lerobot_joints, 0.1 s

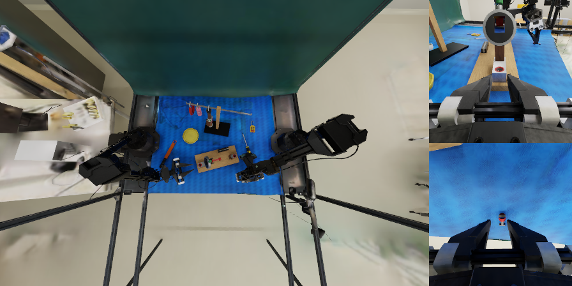R joints 32 12 36 26 38 94, -228 -196 22, -29 -3 -96, 12 -99 0, 27. L joints -61 32 50 -78 -82 7, -160 143 60, 27 -96 -10, -96 -28 0, 20. Camera -158 7 802, 20 0 -98, 1 -100 0
{"right_j1.pos": 32.0, "right_j2.pos": 12.1, "right_j3.pos": 35.9, "right_j4.pos": 26.2, "right_j5.pos": 37.6, "right_j6.pos": 94.4, "right_grip.pos": 43, "left_j1.pos": -60.7, "left_j2.pos": 31.8, "left_j3.pos": 50.2, "left_j4.pos": -77.6, "left_j5.pos": -82.1, "left_j6.pos": 7.4, "left_grip.pos": 32}

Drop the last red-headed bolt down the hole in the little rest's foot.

{"right_j1.pos": 32.0, "right_j2.pos": 12.5, "right_j3.pos": 36.6, "right_j4.pos": 26.5, "right_j5.pos": 37.3, "right_j6.pos": 93.7, "right_grip.pos": 43, "left_j1.pos": -60.7, "left_j2.pos": 31.8, "left_j3.pos": 50.2, "left_j4.pos": -77.6, "left_j5.pos": -82.1, "left_j6.pos": 7.4, "left_grip.pos": 31}
